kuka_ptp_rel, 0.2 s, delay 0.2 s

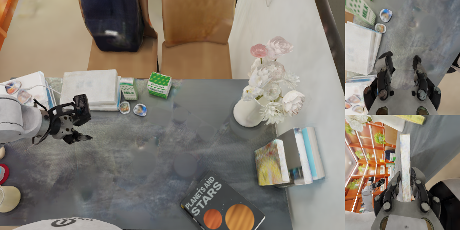R joints -141 -113 144 -107 16 -39 63, 71 -376 94, 95 5 -30, -27 -28 -92, 25. L joints 38 -36 -33 -111 26 -22 -61, 388 130 169, 17 -47 -86, -94 -34 0, 49. Camera 161 -176 871, 37 2 -93, 1 -100 -2

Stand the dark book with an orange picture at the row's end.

R: PTP_REL {A1 -1.52, A2 4.50, A3 0.98, A4 -4.57, A5 0.00, A6 3.49, A7 2.10}
R: GRIP(0.0)
L: PTP_REL {A1 0.00, A2 -0.03, A3 -0.02, A4 0.05, A5 -0.09, A6 0.01, A7 -0.03}
L: GRIP(50.2)
